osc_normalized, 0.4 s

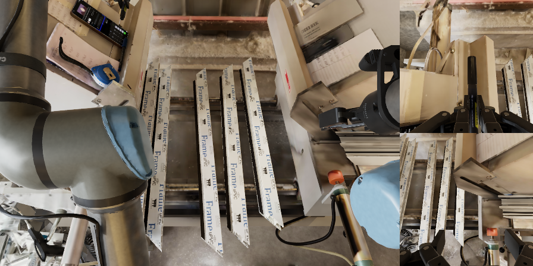R 377 -301 517, 47 2 -88, 3 -100 -1, 87. L 821 214 531, 39 0 -92, 0 -100 0, 13. Camera 11 8 975, 60 -2 -80, -1 -100 2

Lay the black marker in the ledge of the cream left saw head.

[0.000, 0.000, 0.000, 0.000, 0.000, 0.000, -1.00, 0.109, 0.011, -0.085, 0.000, 0.000, 0.000, 0.99]
